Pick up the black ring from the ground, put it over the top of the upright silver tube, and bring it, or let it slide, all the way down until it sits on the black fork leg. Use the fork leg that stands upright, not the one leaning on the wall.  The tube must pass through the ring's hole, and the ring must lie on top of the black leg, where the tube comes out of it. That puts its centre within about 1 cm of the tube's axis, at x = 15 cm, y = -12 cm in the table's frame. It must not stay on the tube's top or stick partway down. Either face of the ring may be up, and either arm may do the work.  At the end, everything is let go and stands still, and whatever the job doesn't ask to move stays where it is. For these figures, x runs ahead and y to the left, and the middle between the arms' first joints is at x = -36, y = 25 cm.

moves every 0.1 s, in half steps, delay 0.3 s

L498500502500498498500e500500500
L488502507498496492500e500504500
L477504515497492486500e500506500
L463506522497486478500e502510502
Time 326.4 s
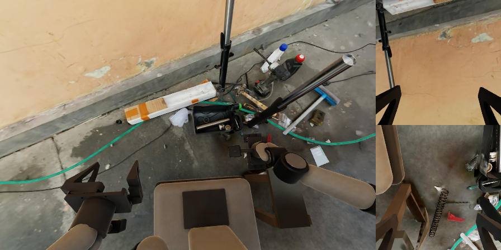C573 R573661269501600501496499600089e628573217 L463594256498562578400502496089e431611165

L452510527496480472500e502514502
L442520533494476466500e502516502
L432528536492472461500e502518502
L424542538488470459500e504522502
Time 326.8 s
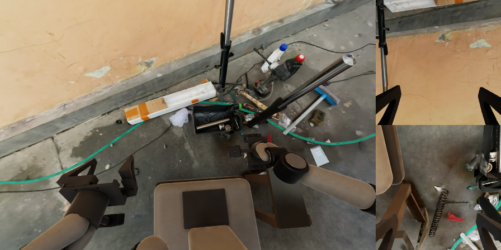C573 R573661269501600501496499600089e628573217 L458596260501566576402515488089e431612165

L418558539486468457500e504524504
L414576539484464457500e506526504
L414596533481460455500e508528502
L418614527479460455500e510530503
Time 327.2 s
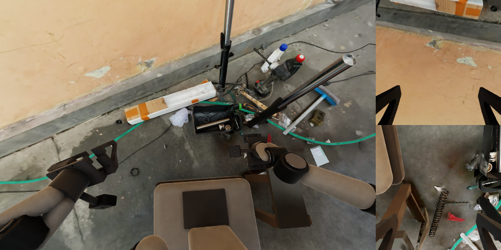C573 R573661269501600501496499600089e628573217 L443605268505571570414539466089e431616166

L425632520476460457500e510530505
L435648510472460458500e512532505
L450660499468462462500e512532505
L465670488466464466500e514530505
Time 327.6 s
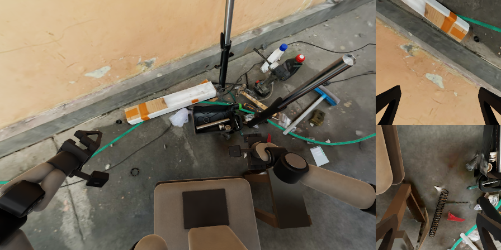C573 R573661269501600501496499600089e628573217 L427629275511580559443553438089e432621167

L481674477466466468500e516530505
L498674466464468472500e516530503
L511668457463472476500e518528505
L523656451465476478500e516526505
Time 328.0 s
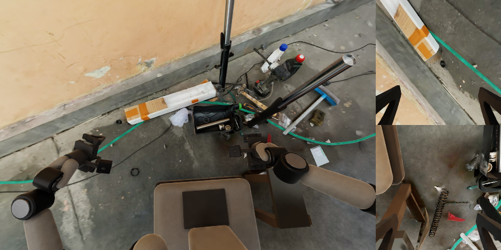C573 R573661269501600501496499600089e628573217 L420664273519589541475545414089e435627169

L531642446467478482500e516524503
L537626444469484486500e516522503
L539608446473486488500e514518503
L537590452476488491500e512516503
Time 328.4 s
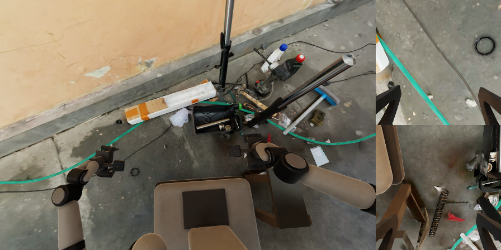C573 R573661269501600501496499600089e628573217 L424698262528594520496522402089e438632169

L532570460482492493500e512514503
L524550471486494495500e510510503
L513528485492496498500e506506502
L504510496e502502502
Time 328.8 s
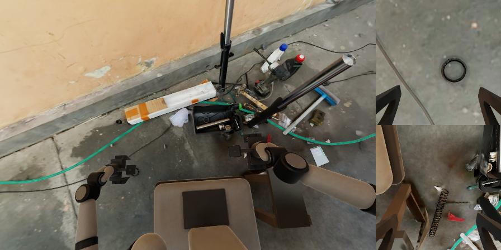C573 R573661269501600501496499600089e628573217 L432717252533594505504504400089e440635170

hold
hold
L502504498
L502504498
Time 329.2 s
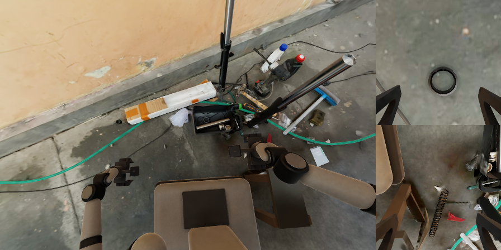C573 R573661269501600501496499600089e628573217 L434720250534594502505500400089e441636170

hold
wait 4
L496520496500500500483
L493540490500500500483
L496528492500500500492
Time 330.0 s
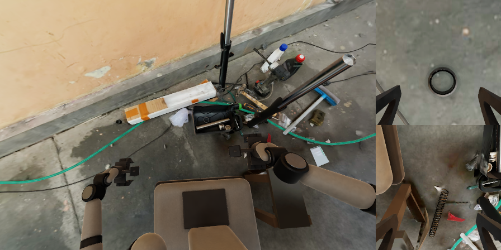C573 R573661269501600501496499600089e628573217 L434721250534594502506500400089e441636171

L500522500
L502524508
L502526504
L502516502
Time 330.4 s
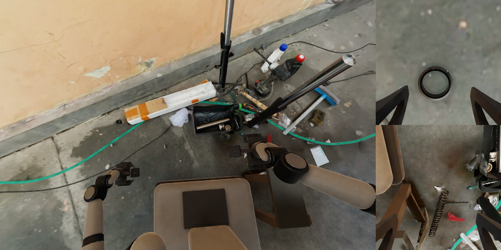C573 R573661269501600501496499600089e628573217 L432727248534594502507500400071e441637173

L500510504
L500510506
L502512504
L504512502
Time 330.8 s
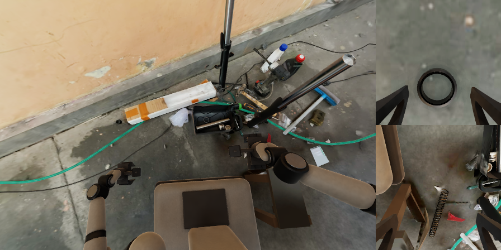C573 R573661269501600501496499600089e628573217 L432732248534594502507500400071e442638175

L502506504
L502506504
L502508504
L502506502
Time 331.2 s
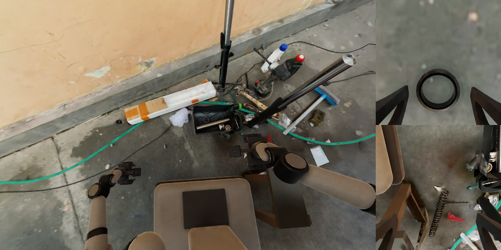C573 R573661269501600501496499600089e628573217 L432735248534594502507500400071e442639177

L502502502502502498460
L502500502502502498460
L502500500500500500460
L504500500500500500460
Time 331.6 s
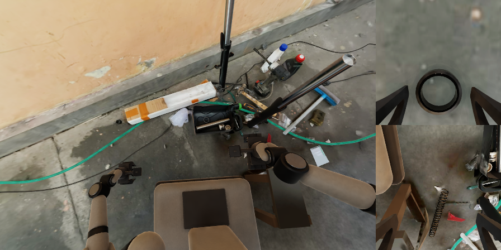C573 R573661269501600501496499600089e628573217 L432736248534594502506500400058e443639178

L502500500500500500460
L502500500500502500460
hold
hold
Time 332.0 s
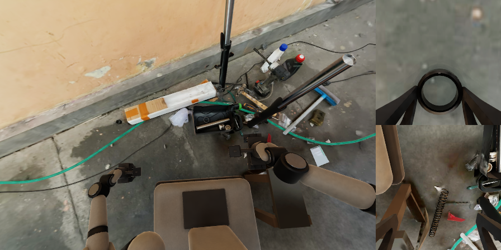C573 R573661269501600501496499600089e628573218 L432736248534594503507500400050e442639178

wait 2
R483494511496504508500 L502472500
R469486524491506514500 L504444500
R464486526487506517500 L504428500502498494490
R459488516485506521500 L502428500505498490490
R463490516485508521500e489502519 L512432497505500486490
R477496509489504511500e489494515 L508458494501502490490
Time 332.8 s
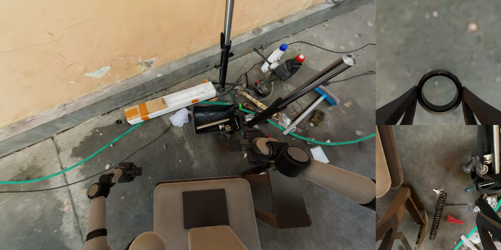C573 R569658274494600498500502600089e628574219 L434727250535593505506503400050e442638174

R477492511491502512500 L512458499503502488490
R469486516491504518500 L522440507507502480490
R469488520487508521500 L521426511511500479490
R482498505489504513500 L512456507507500488490
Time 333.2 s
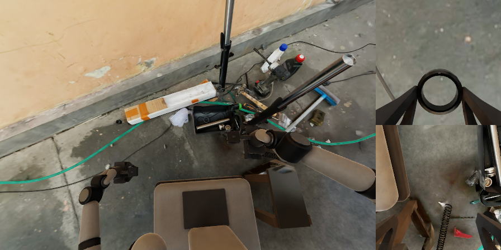C573 R564657276483598490503511599089e626575223 L436717250543590507507505400050e441636168

R478498503489504513500 L520460505507502486490
R469490510485508519500 L532448508509502478490
R471490514487508521500 L529442514511502479490
R471490510487506521500 L529442518513502477490e492490496
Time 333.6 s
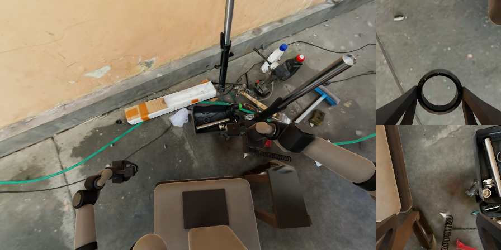C573 R560655279473595485507518598089e626576225 L440706253553584513508510401050e441635166

R467492508483508525500 L537440518514502473490e492490496
R471492510485506519500 L525454511511502481490
R471492508485506521500 L527452516513502481490
R463486510483508525500 L535444520515500475490
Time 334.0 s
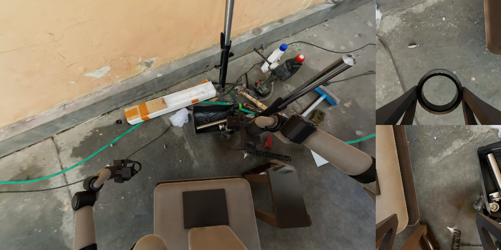C573 R555652283457588479510528596089e625580227 L447695256567571520510517402050e442635165

R473492508487508519500 L529456516511502481490e494494500
R471492508487506519500 L531458516511502479490e490492503
R467488512482508527500 L539448522516502473490
R475490511487506519500 L527462518511500481490
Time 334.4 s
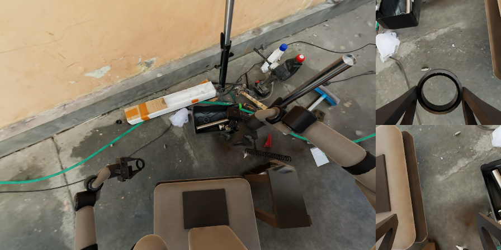C573 R551650286445579474511538592089e624584229 L453686259577559525513524404050e442635165

R474492505487506519500 L529458522513500481490
R463484510483510525500 L540446528518500471490
R473490508487508519500 L533458522513500479490e495498510
R474492505487506519500 L529460522513500481490e493496510
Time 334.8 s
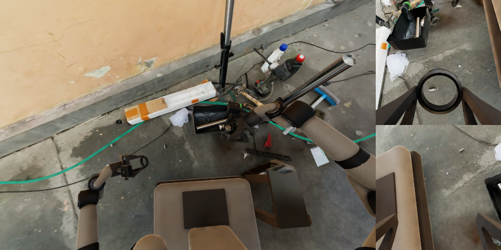C573 R546648288433568470509547588089e622588231 L459679262584545529517529406050e441635166

R467484510483508525500 L539450524517500475490
R473490508487506519500 L531462520513500479490
R472488506487506521500 L529460522513500479490
R465482510482510527500 L538450530518500473490
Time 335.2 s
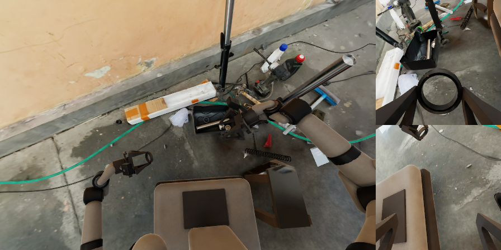C573 R541645291422554469508557582089e621592233 L468671266591527532522534409050e442637168

R474488506487508519500 L529460524513500479490
R470490504487506517500 L527462524513498481490
R465484510485508523500 L534454528515496475490
R471488508487508519500 L533458524513498477490
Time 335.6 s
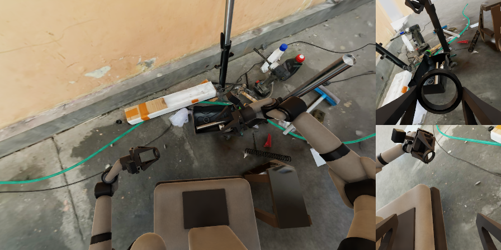C573 R535643292414540469503565576089e619597235 L476665270594510532526538411050e445640171

R470492504487508517500 L531458524513498479490e513512521
R465484508485510521500 L538452530515498475490e518516527
R468486506487508519500 L534458528513500479490
R466488502487508517500 L532458528513498479490
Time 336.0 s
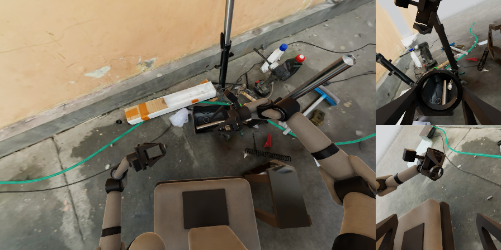C573 R530640294408526471498571570089e616602236 L483659274594494534533540415050e449644174

R462484502485510519500 L538454530513498477490
R462482500485508519500 L542452528513498477490
R466488494489506515500 L538454530513498481490
R472488492491504512500 L536458530511498483490
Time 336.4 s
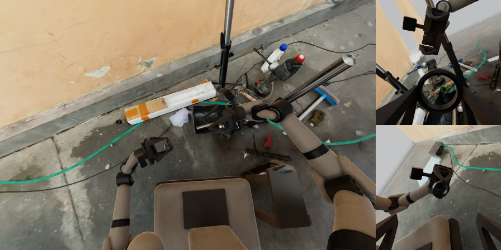C573 R523636295404510475492577564089e614607236 L492651279592476532539541418050e454647179

R476488493493504510500 L535462526511498485490
R478488495496504508500 L525468519509498486490
R484492497498502506500 L513480513504498492490
R492496500 L511482511504498494490
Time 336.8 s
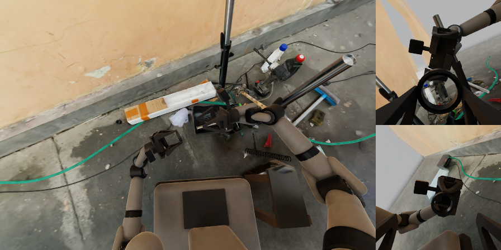C573 R518634294402500478487580559089e613611236 L501643284587462530545542421050e460651184

R496496502 L509480511504498496490
R498496502 L511480511504500496490
R498496502 L506484508
R498496502 L506486506502500496490
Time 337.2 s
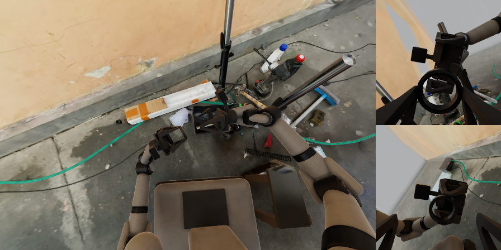C573 R516634293402498479486580558089e612612235 L504640286585457530548541422050e463652186

L504488506
L504488506502500496490
L504488506
L506488506
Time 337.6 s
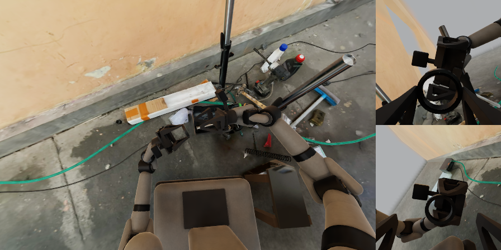C573 R516634293402498479486580558089e612612235 L506638287584455529548541423050e464653188

L502494504
L498494504
L498494502
L498494502
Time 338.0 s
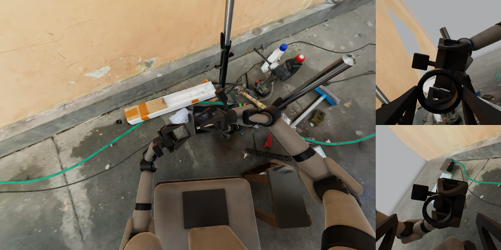C573 R516633293402498479486580558089e612612235 L507637288584454529549541423050e465653188

L498496502
L498496502
L498498502
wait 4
R484506491500500500483
R473510482500500500483
R471508478498498500491
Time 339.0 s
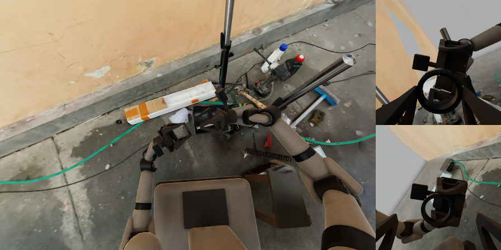C573 R516633293402498479486580558089e612613235 L507636288584454529549541423050e465653189

R481510483
R485508489
R485506489
R485504489
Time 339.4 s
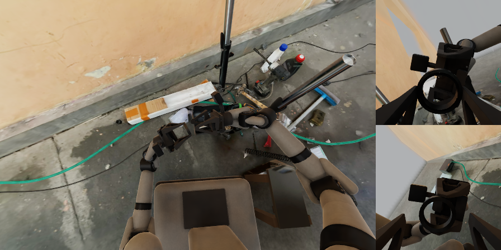C573 R511634291402498479486580558071e611614235 L507636288584454529549541423050e465653189

R488504491
R488506491
R492504494
R492504494
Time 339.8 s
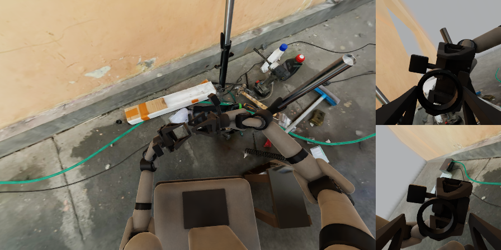C573 R509635290402498480486580558071e610616235 L507636288584454529549541423050e465653189

R492504494
R490504491
R492504494500500500460
R498504496500500500460
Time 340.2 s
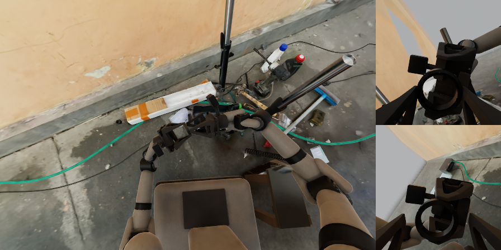C573 R507635289402498480486580558071e610616235 L507636288584454529549541423050e465653189

R500504496500500500460
R500504496500500500460
R500502496500500500460
R500502496500498500460
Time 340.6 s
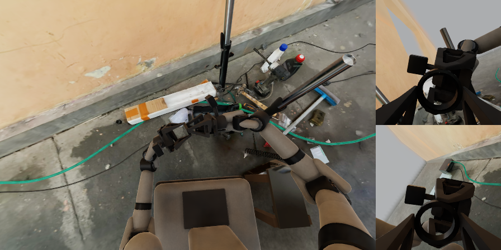C573 R506635289402498480486580558050e610617235 L507636288584454529549541423050e465653189

R500502496
R500504498
R500504498
hold
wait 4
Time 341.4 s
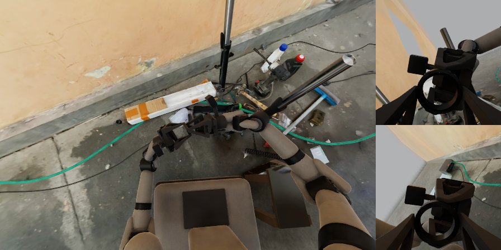C573 R506635289402497480486580559050e610617235 L507636288584454529549541423050e465653189

hold
L500500500502500498523
L500500500502500498523
L500498500502500498520
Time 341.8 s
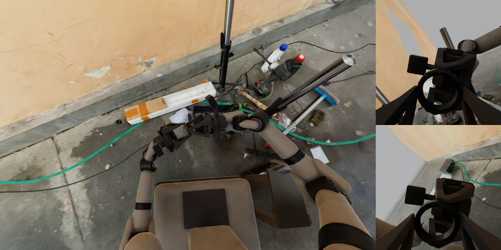C573 R507635289402497480486580559050e610617235 L507636288584454529549542423050e465653189

R502494506 L500498498
R502496504
hold
R502498502
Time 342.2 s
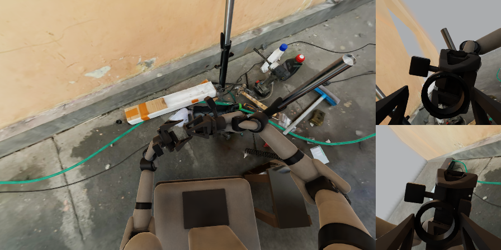C573 R506636288402498479485580558050e610617235 L507636289584453529549542424071e465653189

R521482511 L485504489500500500519
R541468520 L467506480500500500519
R553454523502502492490 L457508474498500502511
R555450523505504484490 L454508469
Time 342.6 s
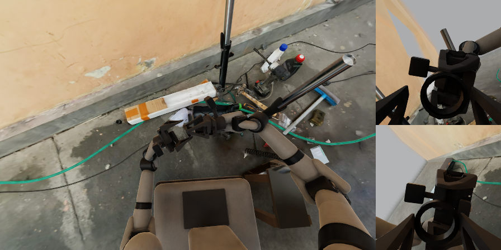C573 R507636288402497479485580558050e611615235 L507635288583452528549542424079e464653188

R553446521507506480490 L458506468
R551448521507506478490 L458504464
R553450519507506474490 L458500462
R545454517507506476490 L464498464
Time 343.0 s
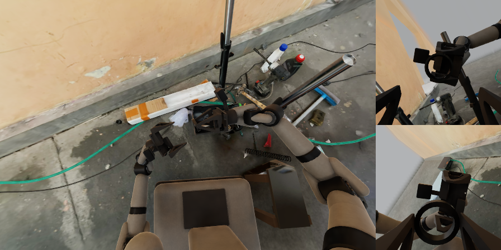C573 R516626292402505481492580560050e615607235 L498636283583453528549541423089e461651184

R545452517509506475490 L470498466
R549452517510508471490 L476494467
R539460514509506478490 L481496475
R539456514509506478490 L493500488
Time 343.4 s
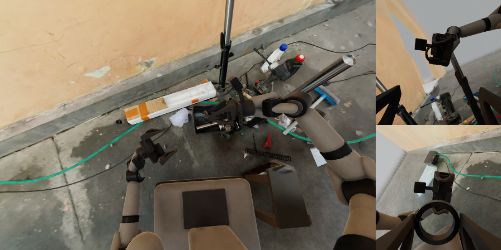C573 R525617295404522484507577564050e619595235 L491635276583453528549541423089e457649178

R545456513508506470490 L498502494
R535468512507506478490
R535460516509506478490
R547462515510508471490
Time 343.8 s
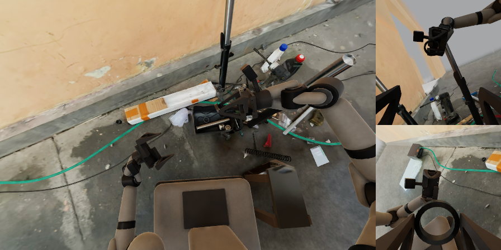C573 R533609297409540489523570567050e621585234 L488635274584453528549541423089e455648175

R557454519512510465490
R559446523516510465490
R561450524514510465490
R561452522514510465490e487428487
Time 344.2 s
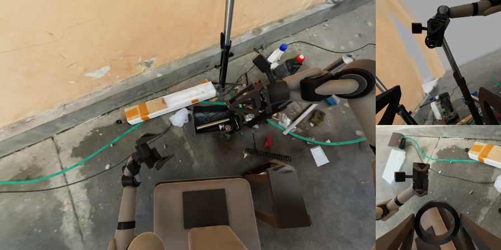C573 R541600300417556495537560570050e621575234 L488635273584453528549541423089e455648175

R557450519512508467490e483424483
R557446517512508467490
R537462514509506480490
R531466510509502480490
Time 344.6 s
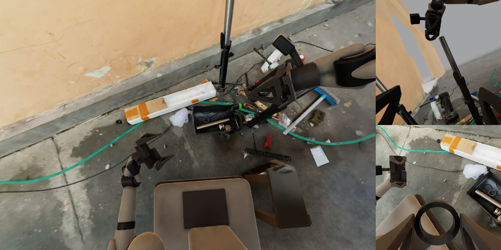C573 R553592304434575506555542572050e619563232 L488635273584453528549541423089e455648174

R545468513507504474490e475440477
R537472512507506480490e475442475
R537450518513504481490
R549454519511502477490
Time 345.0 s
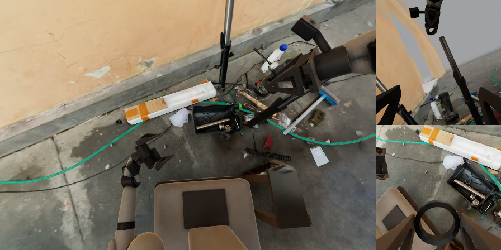C573 R563586307449585512565529571050e615553229 L488635273584453528549541423089e455648174

R547464517509504478490
R547464517509504482490
R553464519509502480490e473464480
R561462522509502478490e471464480
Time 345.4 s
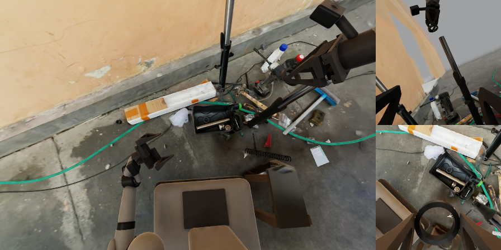C573 R573578310462591520570514570050e611544225 L488635273584453528549541423089e455648174

R559460521507502486490
R557464521504500492490
R565472520502500494490
R567482520
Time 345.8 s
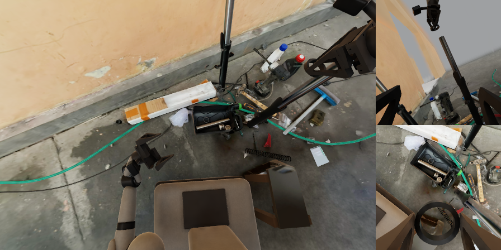C573 R585572314474594524573503568050e607539222 L488635273584453528549541423089e455648174

R567486522
R567490522
R561500522
R551506519
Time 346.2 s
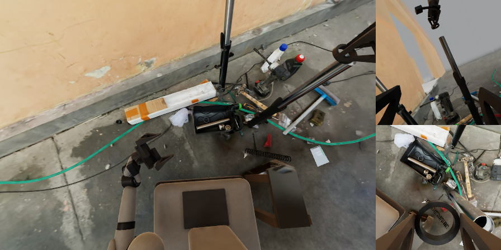C573 R599567318477594525573500568050e605538223 L488635273584453528549541423089e455648174

R539510514e483500513
R522508507e484496507 Le492496504
R512508507 Le492496504
R509504511
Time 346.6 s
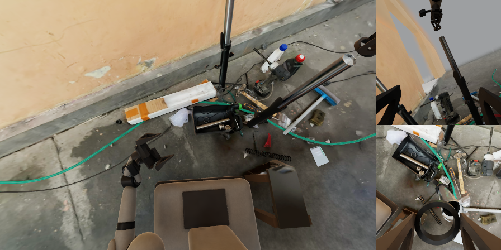C573 R611568322477594525574500568050e603539226 L488635273584453528549541423089e455648174

R516510509
R516510503
R510512503
R508510502
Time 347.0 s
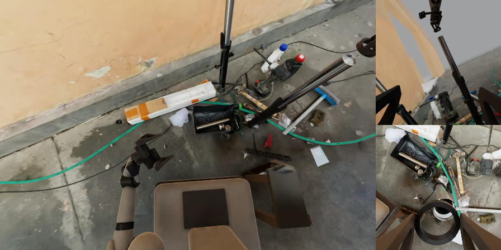C573 R613569322476594525573500568050e601539227 L488635273584454528548542423089e454648174

R508512502
R504510502e494496498
R506508500e492494496
R506508500
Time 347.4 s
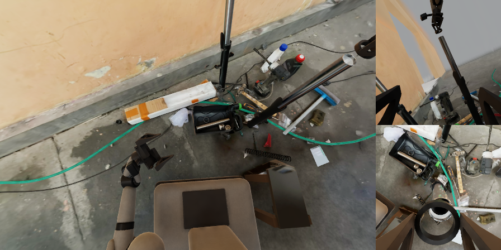C573 R613571323477594525573500569050e602540228 L488635273584454528549542423089e454648174

R498504502
hold
R504500500
R506500500
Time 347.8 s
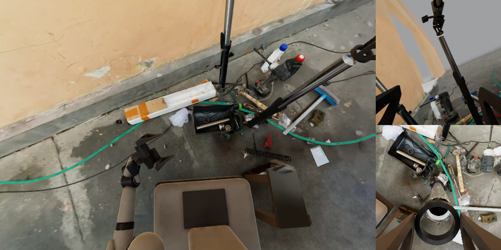C573 R613574323476594524573501569050e601540228 L488635273584454528549542423089e454647174

R506500500
hold
hold
hold
hold
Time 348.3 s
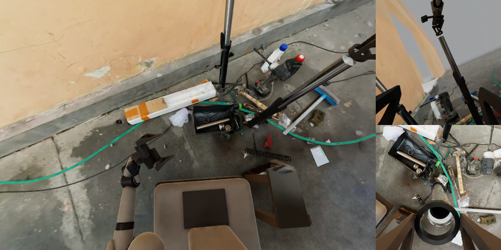C573 R613574323476594524573501569050e601540228 L488635273584454528549542423089e454647174

hold
R502504502
R506506504
R504508502
R502510502
R500510500
R498512500
R500512500
